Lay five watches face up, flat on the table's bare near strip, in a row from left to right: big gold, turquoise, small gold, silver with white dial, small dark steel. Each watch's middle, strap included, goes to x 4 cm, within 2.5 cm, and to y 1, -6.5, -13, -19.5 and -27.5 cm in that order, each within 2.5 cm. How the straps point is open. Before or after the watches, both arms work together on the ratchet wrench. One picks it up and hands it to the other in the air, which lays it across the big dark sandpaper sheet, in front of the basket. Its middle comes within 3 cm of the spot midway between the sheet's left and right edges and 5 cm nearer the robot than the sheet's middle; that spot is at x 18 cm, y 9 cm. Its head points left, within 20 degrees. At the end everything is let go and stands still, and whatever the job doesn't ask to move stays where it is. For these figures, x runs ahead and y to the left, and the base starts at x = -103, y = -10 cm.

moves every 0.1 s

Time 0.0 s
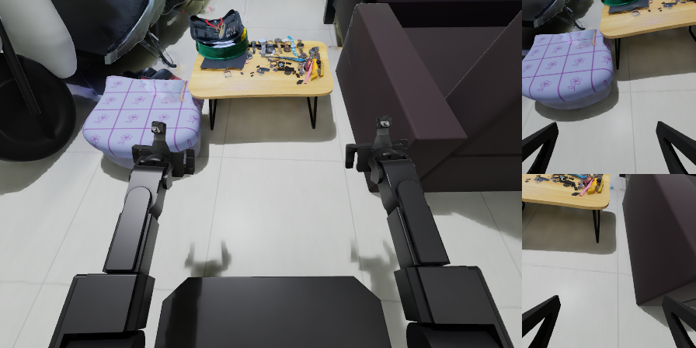C560 R574631350509555583599485499099e580606233 L436632348490554584599516501099e431606231

B505499500
L500498501 B510498502
L500498501 B515497503
L500498501 B518496504
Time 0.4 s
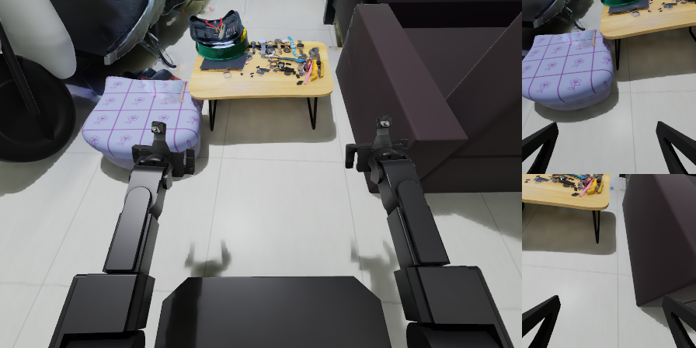C560 R573631352508555583599485500099e579606235 L435632350490554584599516502099e430606232

B520495504
B520495505
B520495505
B520495505
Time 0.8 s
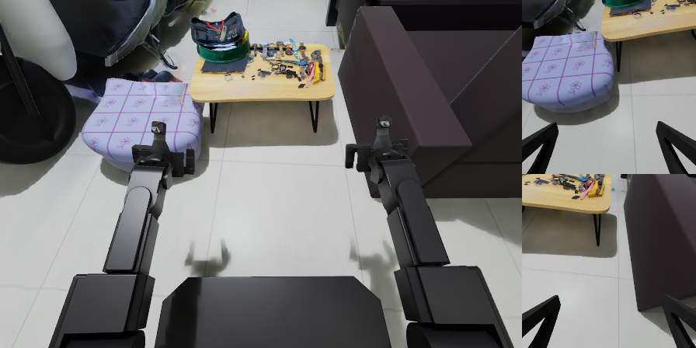C559 R575631352508555583599485500099e583606235 L438632349490554583599516502099e434606231

B520495505
B520495504
B520495504
B520495505
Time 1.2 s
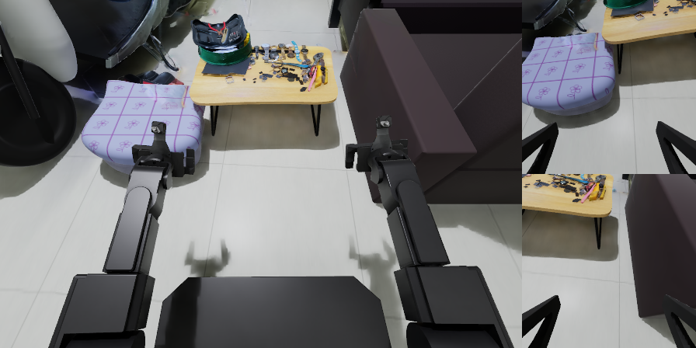C560 R573631353508555583599485501099e581606236 L436632349489554583599516503099e432606232

B520495505
B520495505
B520496505
B520496504
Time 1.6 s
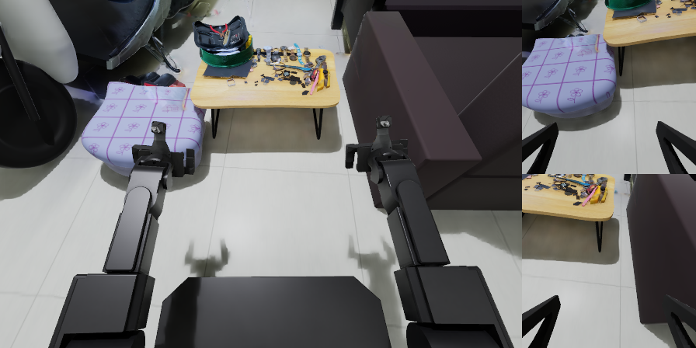C559 R576630351508555583599485500099e583605233 L439631348490554584599516502099e434605230

B521496504
B521495504
B521495505
B520495505
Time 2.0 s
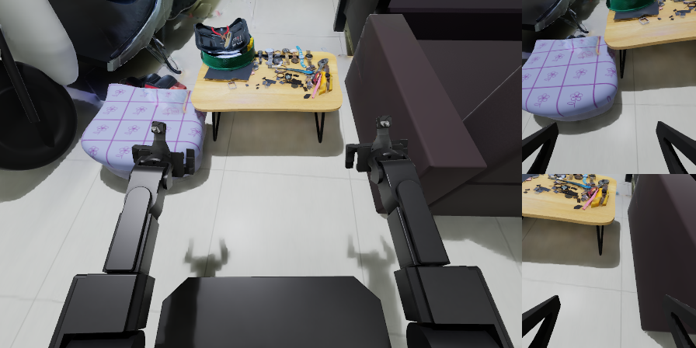C559 R573631355508555583599485500099e581607238 L436632351490554583599516502099e432607234

B520495504
B520495504
B520495505
B520495505
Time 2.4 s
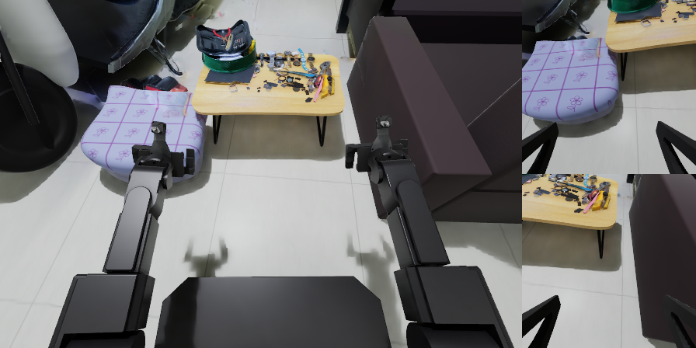C560 R574632350508555583599485501099e582607233 L437633346489554583599516503099e433607229

B520495505
B520495505
B520495504
B520495504
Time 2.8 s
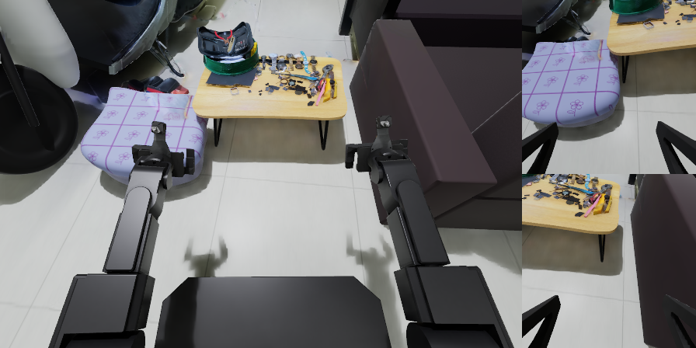C560 R574631352508555583599485500099e581606234 L437632349490554584599516502099e432606231

B520495504
B520495505
B520495505
B520495505
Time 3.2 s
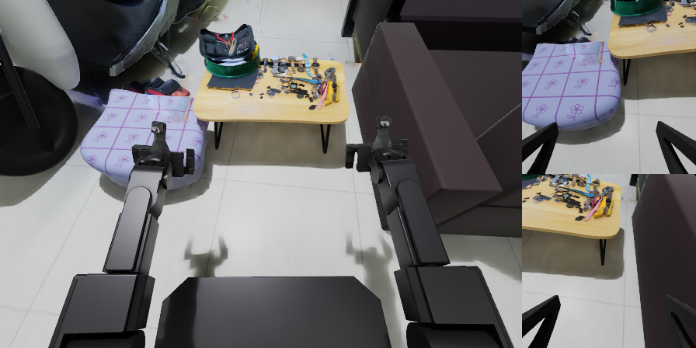C560 R574631349508555583599485500099e581607232 L436632346490554583599516502099e432606228

B520495505
B520495504
B520495504
B520495504
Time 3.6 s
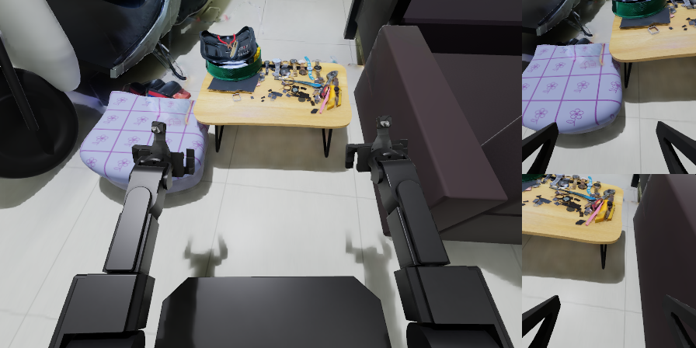C560 R575631351508555583599485500099e581606234 L437632348490554584599516502099e432606231

B520495505
B520495505
B520495505
B520495505
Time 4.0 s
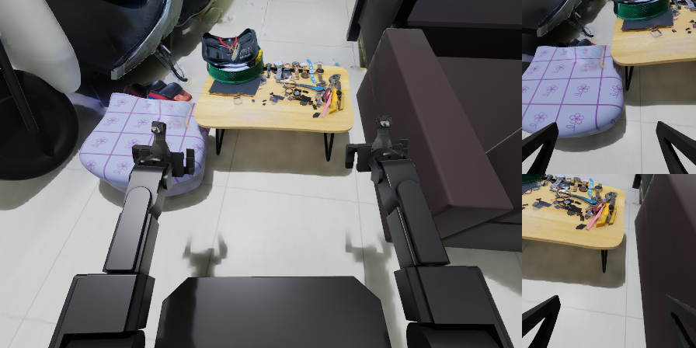C559 R572628353507555583599485501099e580604236 L435629348489554583599516503099e432603231

B520495504
B520495504
B520495504
B520495505
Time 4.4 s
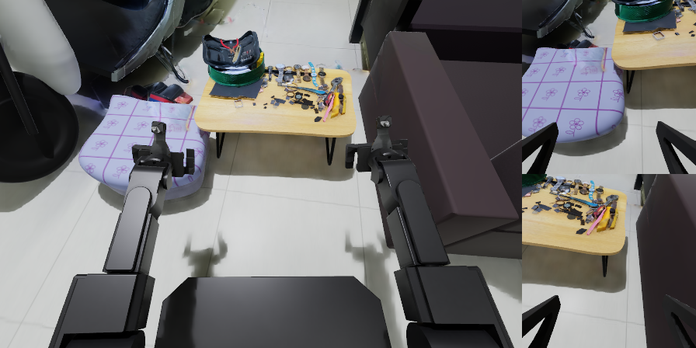C560 R574633351508555583599485500099e581609234 L436634348490554584599516502099e432608231

B520495505
B520495505
B520495504
B520495504
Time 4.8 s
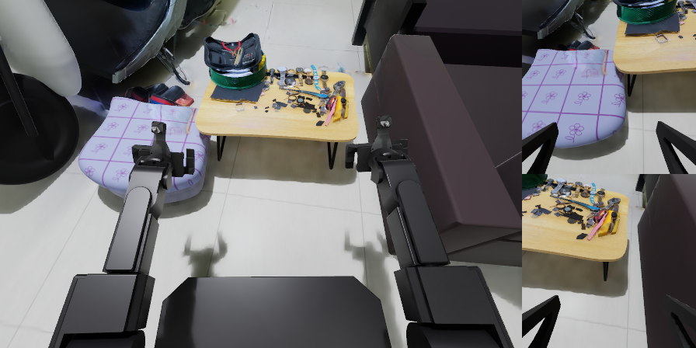C560 R575631351508555583599485500099e582606234 L437632347490554584599516502099e433606230

B520495504
B521496505
B521496505
B520495505
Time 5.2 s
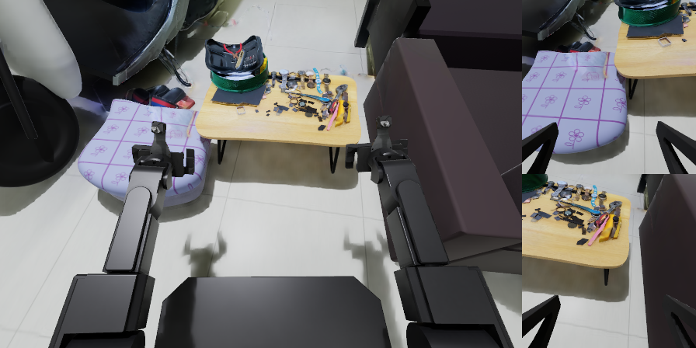C560 R572630350509555583599485499099e578605233 L435631348491554584599516501099e429605231

B520495505
B520495505
B520495504
B520495504
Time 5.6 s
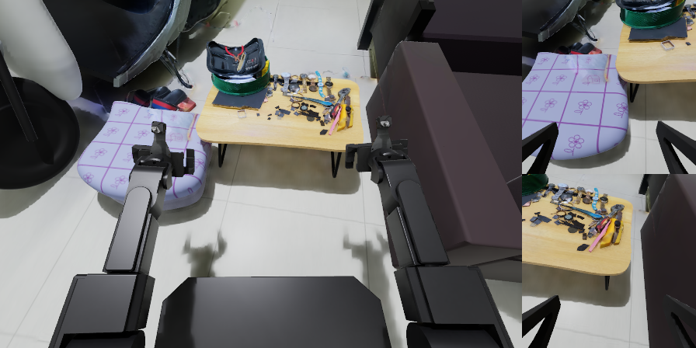C560 R576632349508555583599485500099e583607232 L438633346490554584599516502099e434607229

B520495504
B520495505
B520495505
B520495505
